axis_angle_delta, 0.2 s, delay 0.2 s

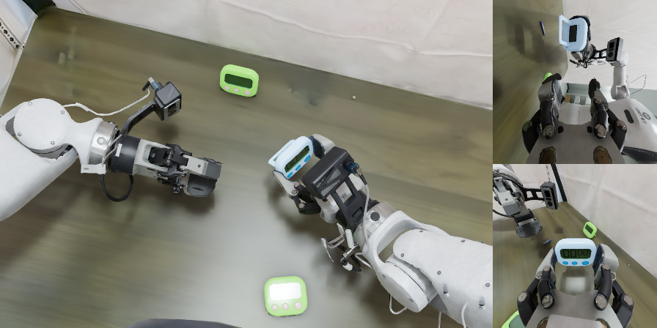R 464 -15 153, 55 81 -22, 83 -56 0, 71. L 407 99 168, 0 -99 -14, 0 -14 99, 49. Camera 184 -2 1044, 27 6 -96, 21 -98 0

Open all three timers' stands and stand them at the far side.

right position: 7.4 -0.6 -3.8; rotation: 0.00 0.06 -1.00 26.0; gripper: 3.1
left position: 0.0 1.1 0.7; rotation: -0.05 -0.02 1.00 2.0; gripper: 4.8
